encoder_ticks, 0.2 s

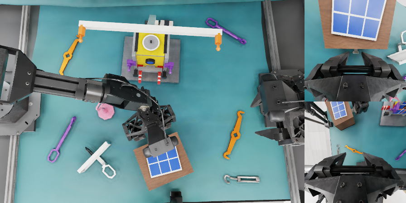R joints 25 -44 45 -4 64 29, -83 -266 209, -13 39 -91, 99 0 -14, 63. L joints -5 27 3 -22 54 76, -102 -3 38, -31 -11 -94, -37 93 1, 46. Camera -150 0 778, 20 -1 -98, -2 -100 0
2336,1544,2566,2005,2779,2377,63,1989,2358,2081,1793,2657,2909,46

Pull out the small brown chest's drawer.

2342,1541,2559,2002,2780,2379,63,1984,2356,2084,1786,2645,2917,45
